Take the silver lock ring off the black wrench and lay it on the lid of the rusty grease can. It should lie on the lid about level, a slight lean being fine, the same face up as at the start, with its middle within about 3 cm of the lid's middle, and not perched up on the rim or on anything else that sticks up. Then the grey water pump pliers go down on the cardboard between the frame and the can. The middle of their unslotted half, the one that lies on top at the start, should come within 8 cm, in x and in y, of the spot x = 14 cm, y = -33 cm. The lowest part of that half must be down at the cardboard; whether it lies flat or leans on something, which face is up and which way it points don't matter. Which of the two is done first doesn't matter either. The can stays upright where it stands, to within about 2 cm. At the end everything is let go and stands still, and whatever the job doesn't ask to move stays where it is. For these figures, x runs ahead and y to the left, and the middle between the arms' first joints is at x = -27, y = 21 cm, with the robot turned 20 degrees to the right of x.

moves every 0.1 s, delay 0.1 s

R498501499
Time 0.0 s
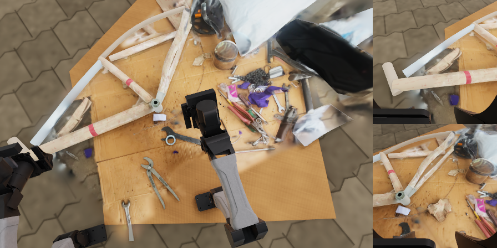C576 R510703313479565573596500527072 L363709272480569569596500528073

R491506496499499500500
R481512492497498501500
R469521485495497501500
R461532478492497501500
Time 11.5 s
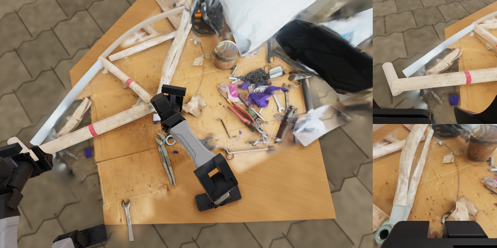C576 R488738334514568572598500480000 L363709272480569570596500528073

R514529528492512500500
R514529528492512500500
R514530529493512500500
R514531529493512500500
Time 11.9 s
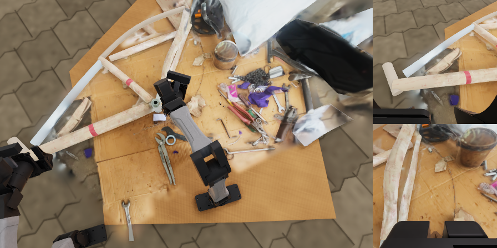C576 R493738347523568569595501468000 L362709272480569570596500528073

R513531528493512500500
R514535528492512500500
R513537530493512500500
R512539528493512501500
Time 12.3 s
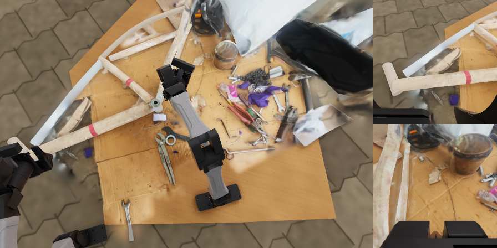C576 R497738360532568566590501456000 L362709272480569570596500528073

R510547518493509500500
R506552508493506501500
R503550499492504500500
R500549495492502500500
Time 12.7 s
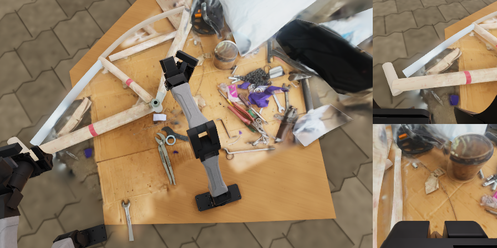C576 R501743368537568563586501448000 L362709272480569570596500528073

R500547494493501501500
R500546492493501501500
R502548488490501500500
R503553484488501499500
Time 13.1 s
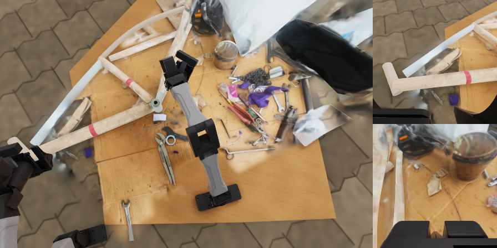C576 R500745371537566565585504447000 L362709272480569570596500528073

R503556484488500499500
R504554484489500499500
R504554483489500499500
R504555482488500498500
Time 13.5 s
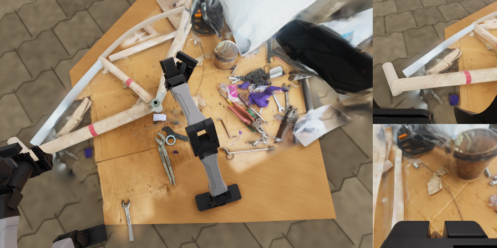C576 R499747371537566565585505447000 L362709272480569570596500528073

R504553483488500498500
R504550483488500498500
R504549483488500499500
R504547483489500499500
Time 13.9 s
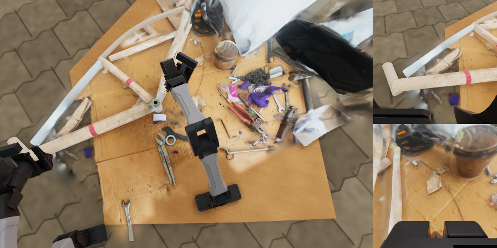C576 R500749371537567565585504447000 L362709272480569570596500528073

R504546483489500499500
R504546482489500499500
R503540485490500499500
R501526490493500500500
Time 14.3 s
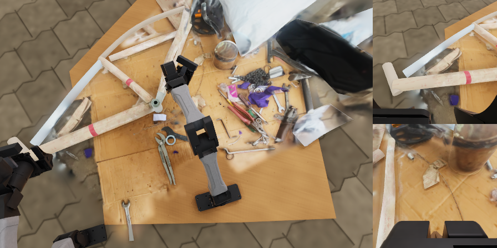C576 R501756369539569561585500447000 L362709272480569570596500528073

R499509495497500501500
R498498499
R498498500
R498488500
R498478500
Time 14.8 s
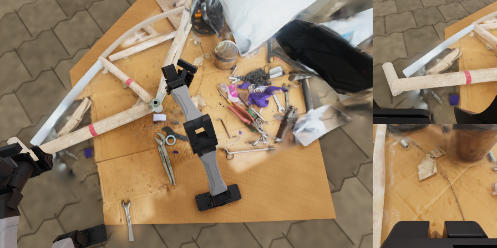C576 R501761367539572558584497446000 L362709272480569570596500528073

R496460495500498501514
R493442495503497502507
R488441486506494503520
R482442480509491505510
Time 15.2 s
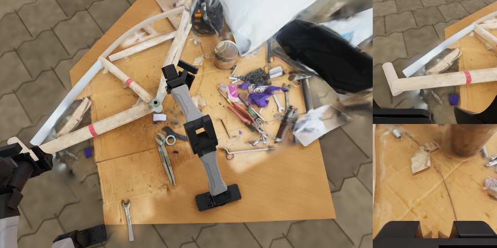C576 R503759362541575551584491447011 L362709272480569570596500528073

R482450473509490504511
R478463465506488502514
R477474460503486501515
R479478461502487500508
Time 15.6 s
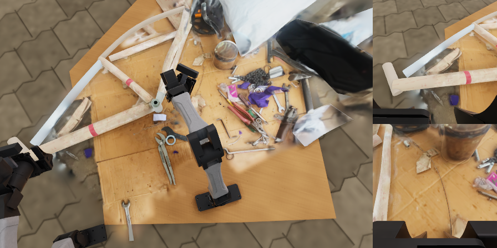C576 R500750353535574558588496452034 L362709272480569570596500528073

R480475463503486501507
R480473464505486502509
R481473464505486502506
R480476463505485502507
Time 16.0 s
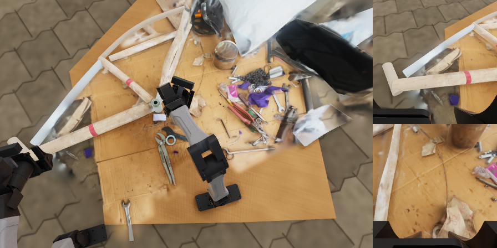C576 R496750339528574561593496463048 L362709272480569570596500528073

R480479462504484502507
R481481463503485501505
R481482462503484501508
R481482462504484502508
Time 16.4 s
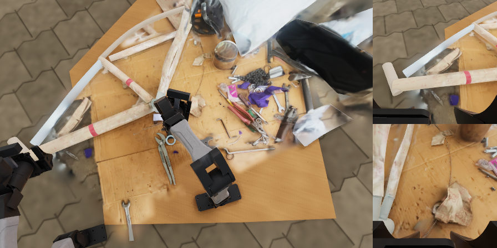C576 R492748326519575564597496475056 L362709272480569570596500528073

R482482463504484502505
R481483463504485502508
R481485462504485502508
R482486463504485502505
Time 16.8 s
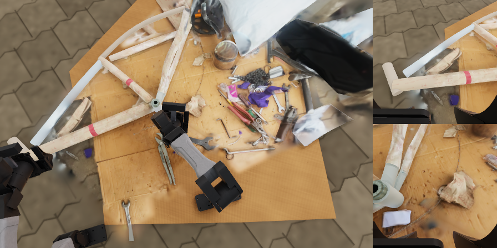C576 R488748313510575566599497489068 L362709272480569570596500528073

R482487462504485502500
R482488462504485502500
R483489463504486503500
R484491463504487503500
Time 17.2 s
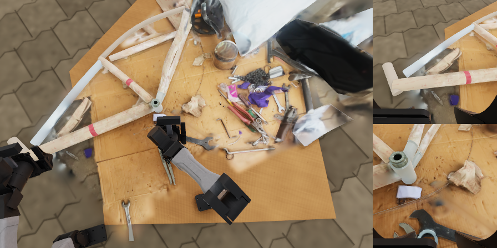C576 R484748300501575567600496503071 L362709272480569570596500528073

R484492462504487503500
R484493464504488503500
R486493468504490503500
R488492474504492504500
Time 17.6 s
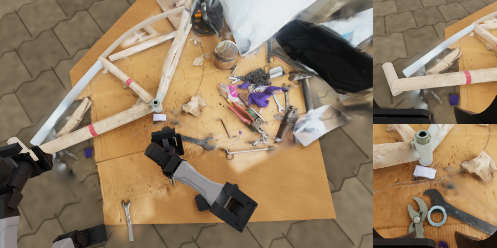C576 R480750287491575565598496518071 L362709272480569570596500528073

R489491479504494504500
R491491483504495504500
R492490486504496503500
R493490488504497503500
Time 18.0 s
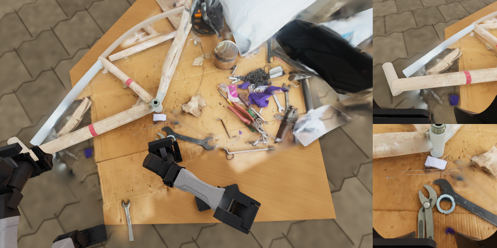C576 R477751279485575565597497526071 L362709272480569570596500528073

R495490493504498503500
R496490493504498503500
R497491493504498503500
R495490492503498503500
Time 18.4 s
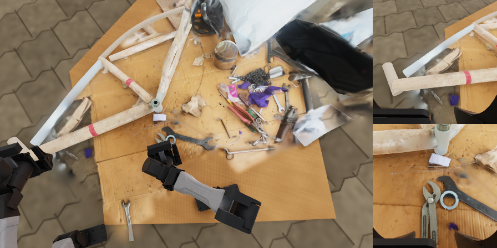C576 R476751276484575565596497528071 L362709272480569570596500528073

R495491492503498503500
R495490494503498503500
R496490496504498503500
R497489498504499503500
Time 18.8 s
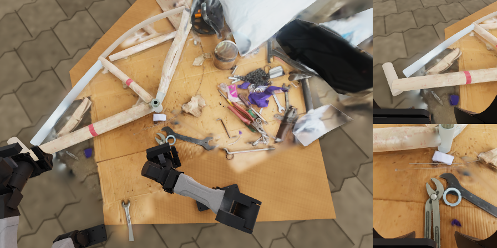C576 R475752274482575564596497530071 L362709272480569570596500528073

R498489499503499503500
R497489500503499503500
R497489500503499503500
R498492499503499502500
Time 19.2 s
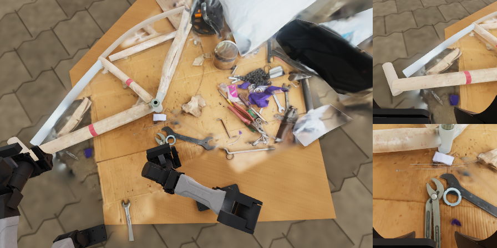C576 R475751274481574565595498530071 L362709272480569570596500528073

R499495500
hold
hold
hold
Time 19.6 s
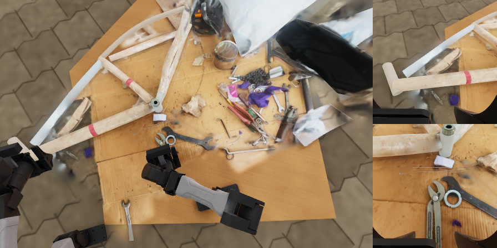C576 R475749274480572566595499530071 L362709272480569570596500528073

hold
R498506506500500500495
R495512513500500500495
R496512512
R502519509498499496500
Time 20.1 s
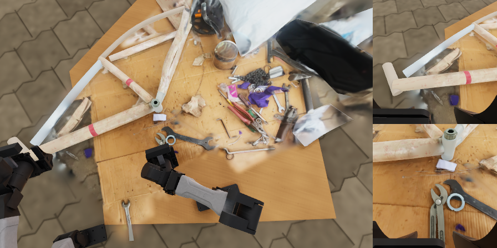C576 R473749276478570568595501530064 L362709272480569570596500528073

R501520507497499497500
R501521506497499497500
R502517503497499497500
R502515501497499497500
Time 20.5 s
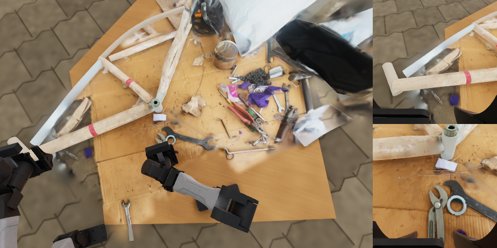C576 R472753278479570568595500530064 L362709272480569570596500528073

R501514501498499498500
R501516501
R503515500497499498500
R503515500497500498500
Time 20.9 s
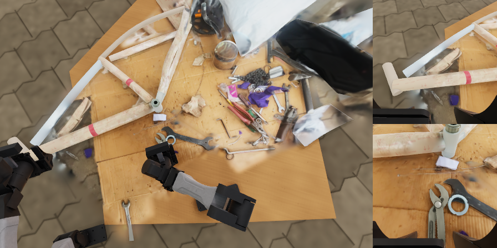C576 R472756278478570568595500531064 L362709272480569570596500528073

R502514501497500498500
R502514501497500498500
R502512501
R502509501
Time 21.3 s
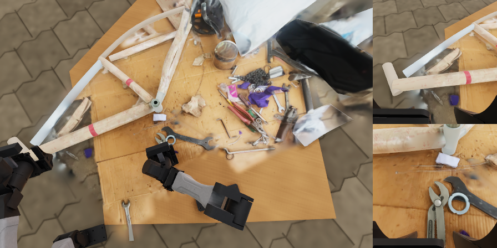C576 R472758278479571567595499531064 L362709272480569570596500528073

R501508501
R501507501
R501507501
R501505501
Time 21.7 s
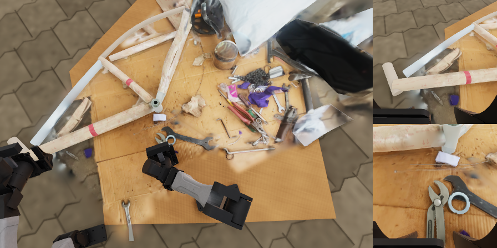C576 R473759278479571567595499531064 L362709272480569570596500528073

R500503501
hold
hold
hold
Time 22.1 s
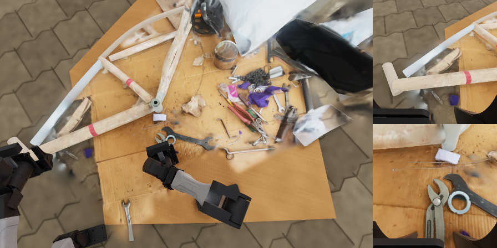C576 R473760278479573566595499531064 L362709272480569570596500528073

hold
hold
R500500500501500500460
R500500500501500500460
R501500500500500500460
